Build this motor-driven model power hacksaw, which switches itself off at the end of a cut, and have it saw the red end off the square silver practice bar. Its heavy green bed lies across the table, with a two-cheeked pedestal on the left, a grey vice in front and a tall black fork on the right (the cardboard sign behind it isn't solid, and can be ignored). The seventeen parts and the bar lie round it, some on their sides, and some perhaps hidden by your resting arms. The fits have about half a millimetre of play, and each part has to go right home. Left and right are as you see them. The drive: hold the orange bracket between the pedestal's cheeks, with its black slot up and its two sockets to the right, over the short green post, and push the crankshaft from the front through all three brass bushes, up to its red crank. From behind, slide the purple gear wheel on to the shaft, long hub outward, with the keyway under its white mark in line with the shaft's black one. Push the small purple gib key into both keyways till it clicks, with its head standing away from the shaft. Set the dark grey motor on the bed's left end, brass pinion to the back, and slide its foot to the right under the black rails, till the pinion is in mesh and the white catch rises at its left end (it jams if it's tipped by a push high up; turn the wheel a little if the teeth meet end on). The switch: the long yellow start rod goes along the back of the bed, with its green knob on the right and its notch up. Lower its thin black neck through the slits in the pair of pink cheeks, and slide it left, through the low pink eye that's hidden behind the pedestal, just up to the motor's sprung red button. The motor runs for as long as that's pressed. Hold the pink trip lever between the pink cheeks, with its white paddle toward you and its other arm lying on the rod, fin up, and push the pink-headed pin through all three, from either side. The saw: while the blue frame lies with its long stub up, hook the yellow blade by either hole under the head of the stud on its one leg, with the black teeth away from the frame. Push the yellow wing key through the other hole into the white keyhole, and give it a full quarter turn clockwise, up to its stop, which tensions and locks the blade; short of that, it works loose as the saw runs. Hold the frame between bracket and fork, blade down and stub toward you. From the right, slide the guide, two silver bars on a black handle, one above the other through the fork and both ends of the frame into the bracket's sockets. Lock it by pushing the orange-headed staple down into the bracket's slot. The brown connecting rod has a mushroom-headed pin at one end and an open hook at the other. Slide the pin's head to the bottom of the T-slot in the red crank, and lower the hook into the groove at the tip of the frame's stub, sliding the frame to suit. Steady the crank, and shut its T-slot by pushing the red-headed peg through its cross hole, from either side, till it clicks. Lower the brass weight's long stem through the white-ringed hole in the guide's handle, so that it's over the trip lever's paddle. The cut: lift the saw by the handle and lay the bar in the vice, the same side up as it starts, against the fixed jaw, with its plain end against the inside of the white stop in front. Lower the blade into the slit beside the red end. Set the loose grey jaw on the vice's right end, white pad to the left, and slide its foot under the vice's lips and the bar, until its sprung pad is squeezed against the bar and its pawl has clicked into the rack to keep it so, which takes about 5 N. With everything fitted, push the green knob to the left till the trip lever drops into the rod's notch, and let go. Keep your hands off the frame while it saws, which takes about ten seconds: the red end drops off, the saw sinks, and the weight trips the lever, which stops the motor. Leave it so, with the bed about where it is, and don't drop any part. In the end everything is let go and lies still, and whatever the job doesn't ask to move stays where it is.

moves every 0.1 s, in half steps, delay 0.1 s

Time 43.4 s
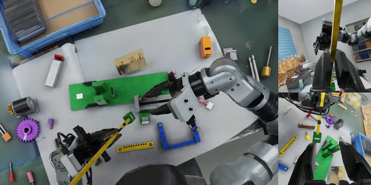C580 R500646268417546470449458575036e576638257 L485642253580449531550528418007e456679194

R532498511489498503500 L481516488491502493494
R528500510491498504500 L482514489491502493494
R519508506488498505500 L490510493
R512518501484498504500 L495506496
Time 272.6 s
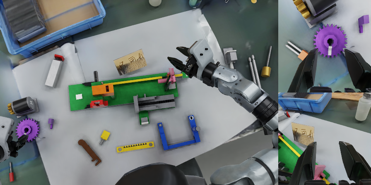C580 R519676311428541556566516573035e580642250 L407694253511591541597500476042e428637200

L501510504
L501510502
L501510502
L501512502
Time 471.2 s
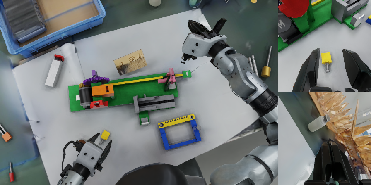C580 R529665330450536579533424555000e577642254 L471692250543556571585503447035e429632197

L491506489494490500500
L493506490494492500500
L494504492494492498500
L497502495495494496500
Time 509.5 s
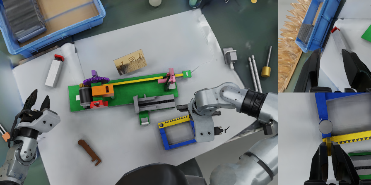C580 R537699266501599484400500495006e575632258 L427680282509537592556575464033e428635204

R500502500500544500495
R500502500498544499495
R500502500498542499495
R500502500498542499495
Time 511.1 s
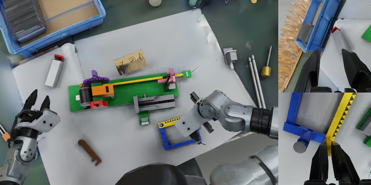C580 R537699266487599491443500582005e579631253 L427680282509537592556575464033e428635204

R500502500500542500495
R500502500498542499495
R502502501498542499495
R502502499500542500495
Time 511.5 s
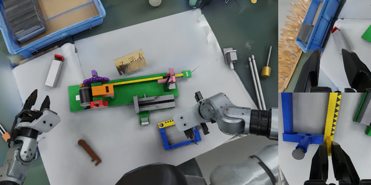C580 R536699266485599494465500594006e579632254 L427680282509537592556575464033e428635204

R502502499500542500495
R502502501500542500495
R502502499500528500495
R502502499500514500495
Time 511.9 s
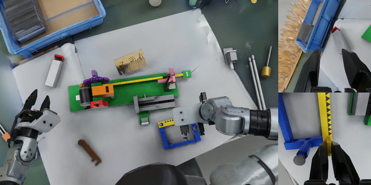C580 R536699266484599498488500599006e579634254 L427680282509537592556575464033e428635204

hold
hold
hold
R500500500500500500514
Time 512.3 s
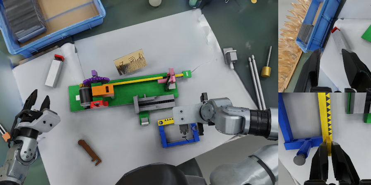C580 R536699266483599499492500600005e579634254 L427680282509537592556575464033e428635204

R499500502500500500513
R500500500500500500509
hold
hold
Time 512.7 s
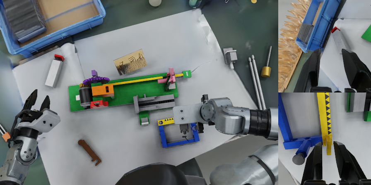C580 R537699266484599499493500600017e579634254 L427680282509537592556575464033e428635204

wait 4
R502480501
R504464501
R504452501
R502450501
R500426500
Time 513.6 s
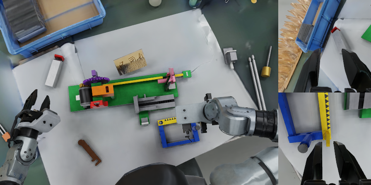C580 R538693267485599499493500600017e580628251 L427680282509537592556575464033e428635204

R498404499
R497390497
R497390495
R495430496
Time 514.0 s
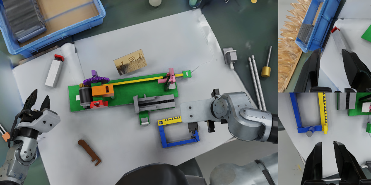C580 R538677267484599500491499600017e580620248 L427680282509537592556575464033e428635204

R498468499
R500494500
R499496504
R499496504
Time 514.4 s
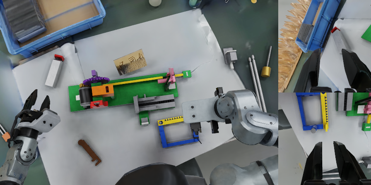C580 R538671266484599499491500600017e580617246 L427680282509537592556575464033e428635204

R499496504
R499496504
R498498506
R498498506
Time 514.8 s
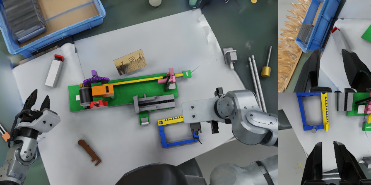C580 R538671266484599498491500600017e580617246 L427680282509537592556575464033e428635204

R500498506
R501496504
R499496504
R499498504
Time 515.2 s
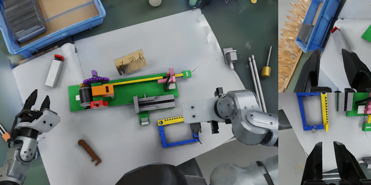C580 R538671266484599498491500600017e580617246 L427680282509537592556575464033e428635204

R499498504
R498498506
R498498506
R498498506
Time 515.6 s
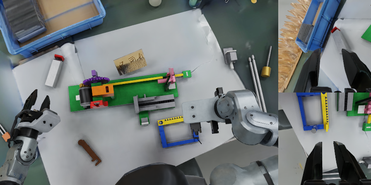C580 R538671266484599498491500600017e580617246 L427680282509537592556575464033e428635204

R501496504
R501496504
R499498504
R499498504
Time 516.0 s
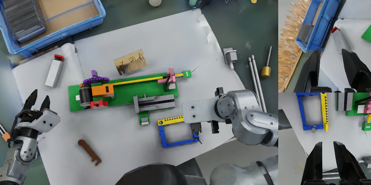C580 R538671266484599499491500600017e580617246 L427680282509537592556575464033e428635204

R499498504
R498498506
R498498506
R499498504
R500498506
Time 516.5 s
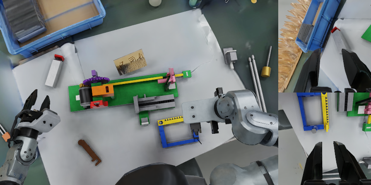C580 R538671266484599498491500600017e580617246 L427680282509537592556575464033e428635204

R498498506
R496498505501500502500e500500500
R490498507500498506500e499502504
R478500510499492510500e498506508
R467502513497486516500e497512516
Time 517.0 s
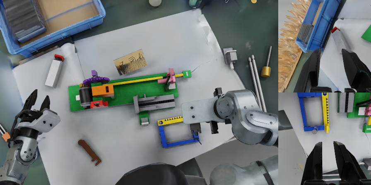C580 R537671266482598497489501599017e580617246 L427680282509537592556575464033e428635204

R458504515497482518500e494516521
R452506515496478522500e493520525
R444506515497472524500e490522528
R442508513497468524500e487524530
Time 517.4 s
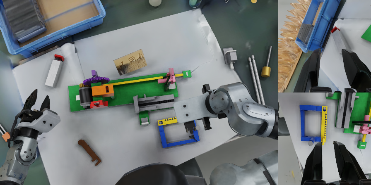C580 R528672267470595491474501597017e579621251 L427680282509537592556575464033e428635204

R439510510497464524500e482524534
R440512506498460522500e479526536
R443516502496454520500e475526536
R447522497499452518500e471526537
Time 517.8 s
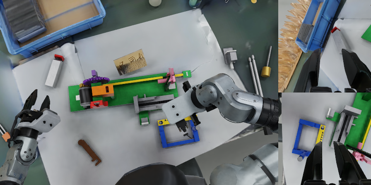C580 R518674267461590480454499589017e576625256 L427680282509537592556575464033e428635204

R453526491499448516500e467524536
R459530482501444513500e465524534
R467534478502442509500e461522535
R476538474503440505500e458520532
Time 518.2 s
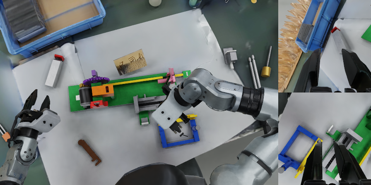C580 R509679264461585465428495569017e570630263 L427680282509537592556575464033e428635204

R485540471503440503500e456516529
R496542470504438501500e455514527
R504542470503438497500e456512523
R514542473504438495500e455510520
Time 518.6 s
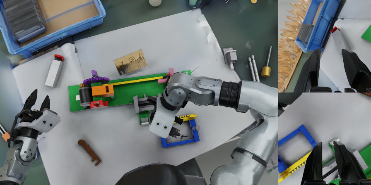C580 R507687257477585452406493533017e561634268 L427680282509537592556575464033e428635204

R519538476504442493500e458506517
R526536482504446493500e463504514
R527530487505452491500e466504511
R527526493505458491500e471502508
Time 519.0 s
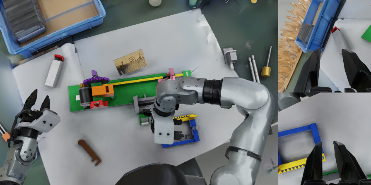C580 R510693253495586449400496503017e555635271 L427680282509537592556575464033e428635204

R524520496504464493500e475500507
R519514499504472495500e480498505
R512506501503482497500e487498502
R505500504502492499500e493498502
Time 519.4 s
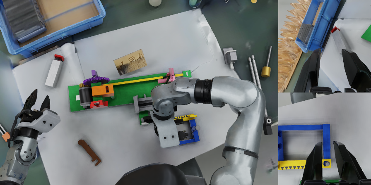C580 R515697251509586450402500482017e551636272 L427680282509537592556575464033e428635204

R499498504
R496498505
R496498505
R496498505
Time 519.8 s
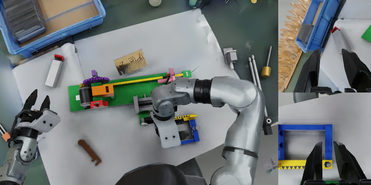C580 R515697251510586450402500482017e551636272 L427680282509537592556575464033e428635204

R497498503
R497498503
R497496503
R497496503
R497496503
R497496503
R497496503
R497496503
R497496503
R497498503
R497496503
R497498503
R497498503
R497498503
hold
R498498501
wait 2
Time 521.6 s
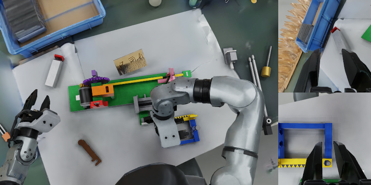C580 R515697252510587451402501481017e551636272 L427680282509537592556575464033e428635204

hold
R498500499500500500511
R499504498500500500511
R499506496500500500506
R499508496
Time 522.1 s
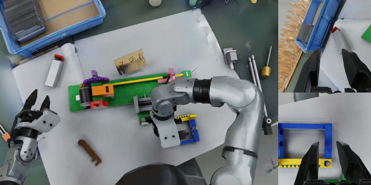C580 R515697252510587451402501481027e550636272 L427680282509537592556575464033e428635204

R502510494
R502510492
R502510492
R500510492
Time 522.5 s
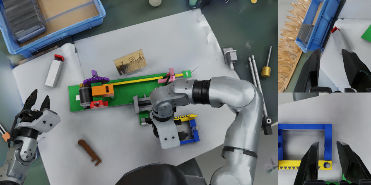C580 R515698251510587451402501481027e550636272 L427680282509537592556575464033e428635204

R502512492
R502512492
R502510494
R502508494
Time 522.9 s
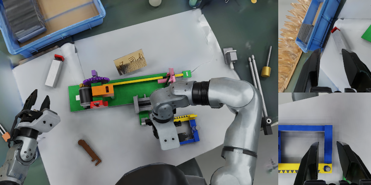C580 R515700250510587452402501481027e550637272 L427680282509537592556575464033e428635204

R502510494
R502510492
R502510492
R502510492
